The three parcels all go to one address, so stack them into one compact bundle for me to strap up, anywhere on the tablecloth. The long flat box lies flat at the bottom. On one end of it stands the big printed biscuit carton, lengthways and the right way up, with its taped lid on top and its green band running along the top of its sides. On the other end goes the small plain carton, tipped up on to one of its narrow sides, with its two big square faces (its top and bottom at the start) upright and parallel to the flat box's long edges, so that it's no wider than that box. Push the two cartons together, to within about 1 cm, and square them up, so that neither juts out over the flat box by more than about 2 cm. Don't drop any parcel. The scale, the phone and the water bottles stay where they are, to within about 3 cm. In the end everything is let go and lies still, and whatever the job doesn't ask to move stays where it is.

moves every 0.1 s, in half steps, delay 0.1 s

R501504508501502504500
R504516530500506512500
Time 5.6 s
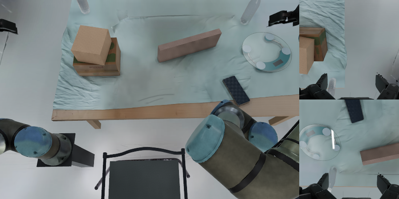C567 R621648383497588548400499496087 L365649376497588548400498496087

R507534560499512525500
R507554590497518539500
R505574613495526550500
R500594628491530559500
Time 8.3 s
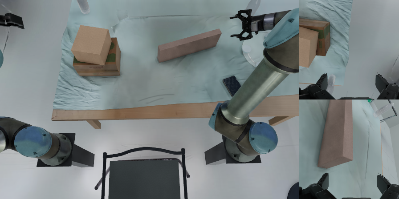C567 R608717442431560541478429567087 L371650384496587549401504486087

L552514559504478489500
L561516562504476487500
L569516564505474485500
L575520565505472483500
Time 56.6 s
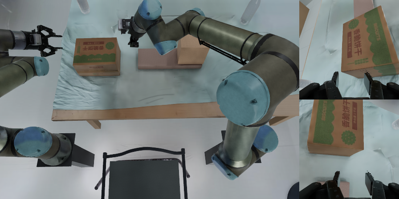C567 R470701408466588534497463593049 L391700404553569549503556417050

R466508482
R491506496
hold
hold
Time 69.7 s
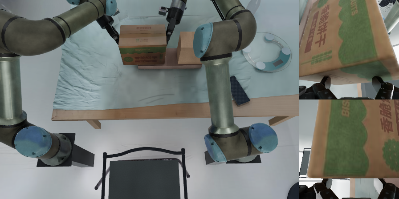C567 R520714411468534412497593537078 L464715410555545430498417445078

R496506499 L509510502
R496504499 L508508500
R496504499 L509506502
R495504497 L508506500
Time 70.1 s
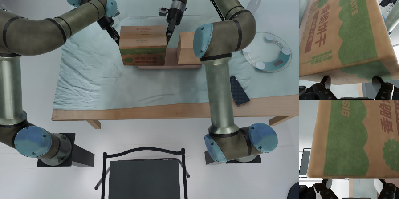C567 R520715411468534412497593537078 L464716410555545430498417445078

R496504499 L507506503
R496504499 L506506501
R496502499 L507506503
R496502499 L507504503
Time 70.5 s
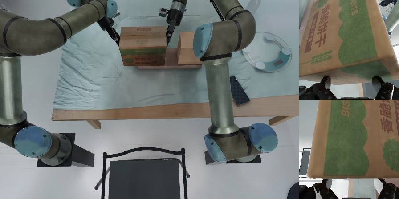C567 R520716411468534412497593537078 L464717410555545430498417445078

R496502499 L507506503
R496502499 L507504503
R496504499 L506506501
R496504499 L506506501
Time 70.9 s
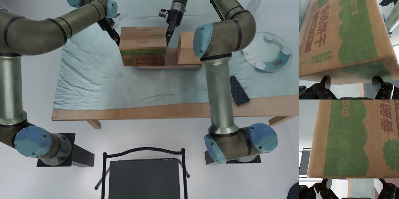C567 R520717411468534412497593537078 L464718410555545429498417445078

R496504499 L506506501
R496502499 L506504501
R496500499 L506502501
R496498499 L506502501
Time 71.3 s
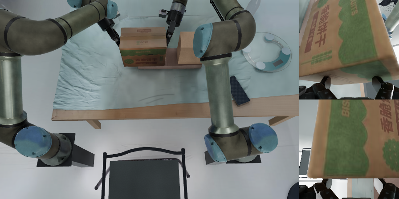C567 R520718411468534412497593537078 L464719410555545430498417445078

R496498499 L506500501
R496498499 L506500501
R496498499 L506500501
R496498499 L506500501
R496498499 L506500501
R496502499 L506504501
R496504499 L506506501
R508504499 L507506503
R518502499 L507504503
R518488499 L504504501
R513472502 L502502502
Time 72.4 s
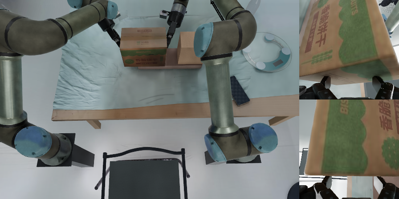C567 R522719411468534412497593537078 L464720410555545430497417445078

R506464501
R506466501
R506466501504500499500
R506466501
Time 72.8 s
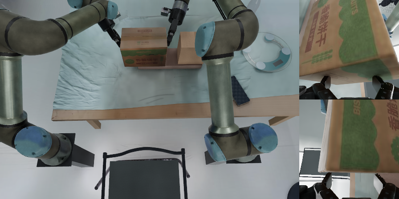C567 R523713411468534412497593537078 L464720410555545430497417445078

R508464500506500499500
R508464500
R508462500506500501500
R508464500
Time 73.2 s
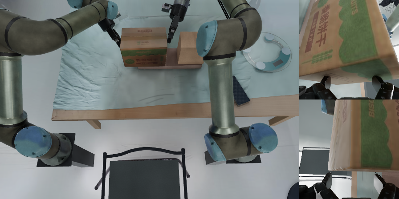C567 R524707411469537412497592540078 L464720410555545430497417445078

R508462500506500501500
R506474501
R508474500506502501500
R511472502506502501500
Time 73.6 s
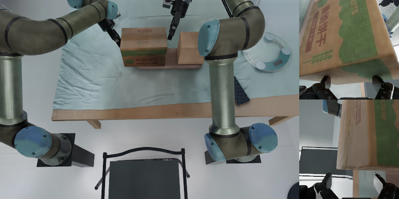C567 R525703411468539414497591542078 L464720410555545430497417445078

R512466500508500500500
R510466500506500499500
R510464500506500499500
R511464502508502500500
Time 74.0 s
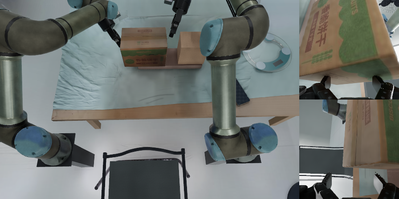C567 R526697411468543415497589546078 L464720410555545430497417445078

R513464502508500500500
R510474500506500501500
R510474500506500501500
R512472500508500500500
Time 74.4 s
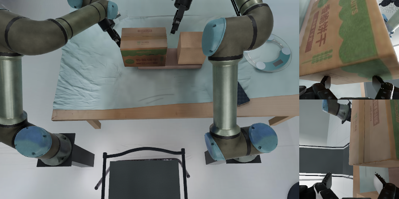C567 R528692411468546417496587550078 L464720410555545430497417445078

R514468499508500500500
R514472499508500500500
R512474500506502501500
R512476500506502501500
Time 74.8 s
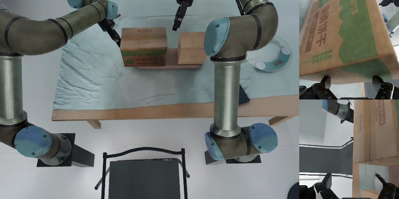C567 R530687411468551420496584554078 L464720410555545430497417445078

R510478500506500499500
R510480500
R508482500506500499500
R506482501
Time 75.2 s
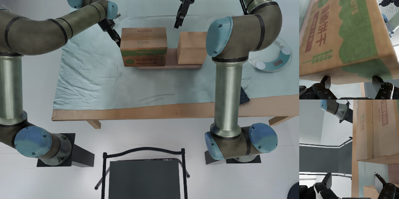C567 R531684412469553421497582557078 L464720410555545430497417445078

R506486501
R506488501502500502500
R508490499
R508488499504500501500
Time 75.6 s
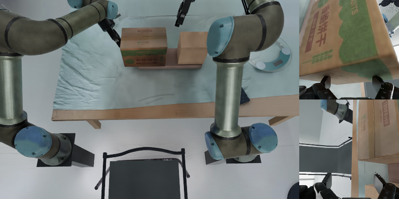C567 R532682412468555422496581559078 L464720410555545430497417445078

R508490499
R506490501504500499500
R506490501
R506488501504502499500
